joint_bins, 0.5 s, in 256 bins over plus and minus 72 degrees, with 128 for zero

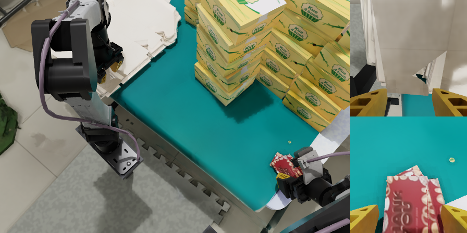R joints -16 101 48 -34 -44 -86, 297 -191 40, 22 67 -71, 95 -31 1, 60. L joints 47 86 52 -64 0 -50, 137 381 69, -11 -10 -99, 98 13 -12, 43. Camera -65 -103 879, 28 28 -92, 70 -71 0

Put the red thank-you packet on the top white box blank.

127 129 128 131 129 127 160 127 133 124 137 128 128 112
